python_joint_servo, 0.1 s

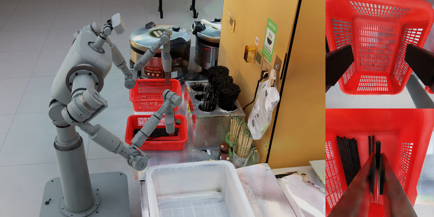R joints 164 -96 -117 -88 21 113 45, 422 -43 107, 12 20 -97, -12 -97 -21, 5. L joints -151 -89 101 -114 -10 140 -17, 456 412 197, 0 -1 -100, 0 -100 1, 88. Camera 168 -1551 1320, 11 82 -56, 99 -13 0
right.servo_j([2.854, -1.673, -2.045, -1.538, 0.373, 1.964, 0.784])
right.gripper.move(0.005)
left.servo_j([-2.644, -1.560, 1.771, -1.991, -0.169, 2.448, -0.302])
left.gripper.move(0.088)

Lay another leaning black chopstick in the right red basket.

right.servo_j([2.841, -1.703, -2.051, -1.504, 0.312, 1.948, 0.763])
right.gripper.move(0.001)
